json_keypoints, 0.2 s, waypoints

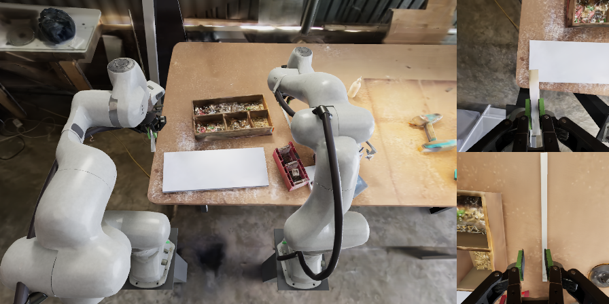R 682 -284 106, 5 2 -100, 25 -97 -1, 35. L 345 276 345, 0 0 -100, 16 -99 0, 13. Camera -186 10 1229, 46 -1 -89, 1 -100 2
{"right": {"points": [676.4, -286.2, 225.7, 675.7, -257.1, 106.1, 689.2, -310.1, 105.6]}, "left": {"points": [345.2, 276.9, 465.0, 347.9, 260.0, 345.1, 342.8, 292.8, 344.9]}}

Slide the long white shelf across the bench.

{"right": {"points": [587.8, -223.6, 255.9, 591.7, -195.5, 136.1, 602.4, -249.7, 136.4]}, "left": {"points": [345.2, 277.0, 465.0, 346.9, 266.6, 345.0, 343.8, 286.4, 344.9]}}
